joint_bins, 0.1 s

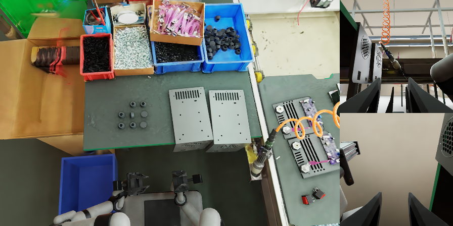R joints 32 34 -34 -131 88 -33 -97, 284 -85 -196, 0 0 100, 100 9 0, 33. L joints -21 71 -81 -122 77 -75 -72, 285 71 -186, 5 -71 70, -100 -8 -1, 35. Torso joints 97. Base. Camera 228 25 907, 32 -6 -94, -5 -100 5

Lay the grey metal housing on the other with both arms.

123 127 133 132 134 132 129 94 124 118 130 134 124 133 138 100 128 128 128 128
